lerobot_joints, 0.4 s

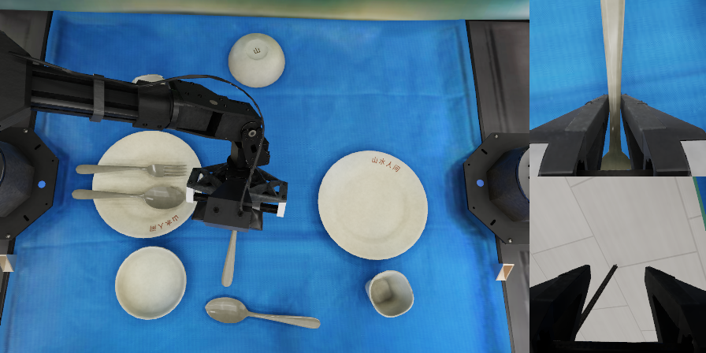R joints 46 16 -9 7 66 69, -373 -134 209, -27 13 -95, 86 -40 -30, 37. L joints 6 28 5 -37 72 120, -73 43 63, -58 10 -81, 14 99 2, 7. Camera -137 6 678, 24 -2 -97, 1 -100 2
{"right_j1.pos": 45.7, "right_j2.pos": 15.6, "right_j3.pos": -9.1, "right_j4.pos": 6.7, "right_j5.pos": 66.0, "right_j6.pos": 68.8, "right_grip.pos": 56, "left_j1.pos": 6.3, "left_j2.pos": 28.2, "left_j3.pos": 4.8, "left_j4.pos": -37.2, "left_j5.pos": 71.9, "left_j6.pos": 120.5, "left_grip.pos": 10}

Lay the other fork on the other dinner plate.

{"right_j1.pos": 45.7, "right_j2.pos": 15.6, "right_j3.pos": -9.1, "right_j4.pos": 6.7, "right_j5.pos": 66.0, "right_j6.pos": 68.8, "right_grip.pos": 58, "left_j1.pos": 6.4, "left_j2.pos": 27.8, "left_j3.pos": 4.4, "left_j4.pos": -37.4, "left_j5.pos": 72.0, "left_j6.pos": 120.4, "left_grip.pos": 0}
